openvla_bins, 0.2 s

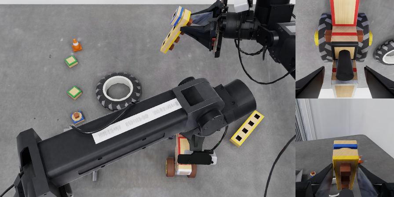R 88 -171 598, -96 -13 26, 25 -82 51, 31. L 91 35 617, 0 2 100, -100 -4 0, 56. Camera 716, 1 -51 -86

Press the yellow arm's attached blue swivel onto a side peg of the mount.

128 128 128 128 128 128 0 128 128 132 128 128 128 167
